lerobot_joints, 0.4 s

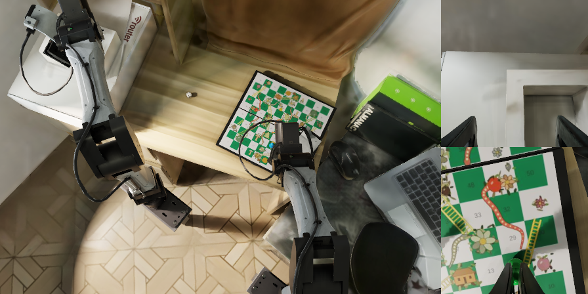R joints 41 104 68 -39 13 39, 311 -13 110, 33 -1 -94, 0 -100 1, 7. L joints 57 93 86 -49 -35 -42, 140 621 303, -22 70 -68, 94 33 3, 59. Camera 4 -3 1170, 20 16 -97, 62 -79 0
{"right_j1.pos": 40.9, "right_j2.pos": 104.5, "right_j3.pos": 67.8, "right_j4.pos": -38.8, "right_j5.pos": 12.8, "right_j6.pos": 39.1, "right_grip.pos": 7, "left_j1.pos": 56.7, "left_j2.pos": 92.7, "left_j3.pos": 86.4, "left_j4.pos": -49.2, "left_j5.pos": -35.1, "left_j6.pos": -41.9, "left_grip.pos": 60}

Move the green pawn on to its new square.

{"right_j1.pos": 46.0, "right_j2.pos": 105.7, "right_j3.pos": 80.5, "right_j4.pos": -48.6, "right_j5.pos": 14.0, "right_j6.pos": 44.3, "right_grip.pos": 2, "left_j1.pos": 56.6, "left_j2.pos": 91.5, "left_j3.pos": 86.3, "left_j4.pos": -48.8, "left_j5.pos": -34.7, "left_j6.pos": -42.4, "left_grip.pos": 61}
